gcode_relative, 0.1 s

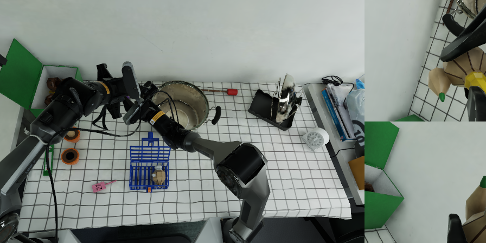R 437 49 238, 74 66 7, 49 -62 61, 46. L 398 63 285, 59 -29 -75, -81 -25 -53, 13. Camera -1 12 864, 44 -19 -88, -10 -98 16

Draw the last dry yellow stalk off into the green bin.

T1 G91 G1 X1.2 Y-1.5 Z-2.8 A-0.2 B0.4 C-0.2 S0.0
T2 G91 G1 X-0.5 Y-0.1 Z-0.2 A-5.3 B3.3 C6.6 S0.0
